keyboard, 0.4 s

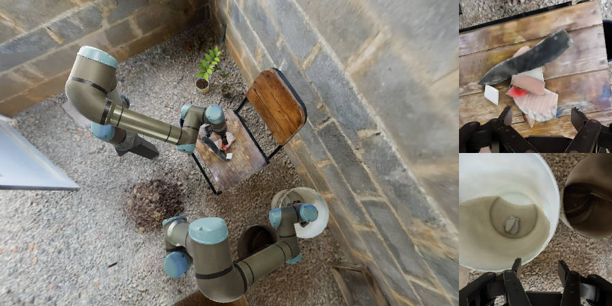R 315 1165 -104, -5 100 -4, -82 -6 -57, 57. L -45 1097 316, 8 100 -3, -32 5 94, 87. Camera 1620, -1 98 19, 100 1 0

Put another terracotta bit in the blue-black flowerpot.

L> a13 f17 s20 k2 e2 l4
